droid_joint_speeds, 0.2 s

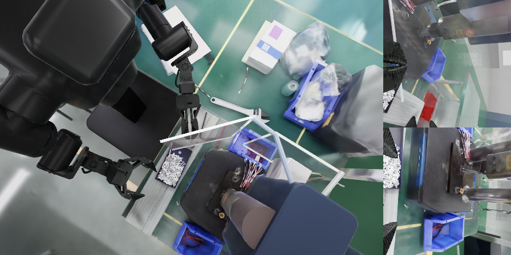R joints 60 -10 -4 -145 -7 25 2, 268 -234 177, 81 10 -57, 13 -99 1, 95. L joints 36 20 -18 -146 -9 30 -29, 294 -17 260, 57 -74 -36, -79 -61 -1, 0. Camera 343 -85 1038, -9 14 -99, 84 55 0

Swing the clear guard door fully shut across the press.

[0.00, 0.00, 0.00, 0.00, 0.00, 0.00, 0.00, 0.00, -0.74, -0.51, -0.55, 0.33, -0.30, 0.59, 0.25, 1.00]
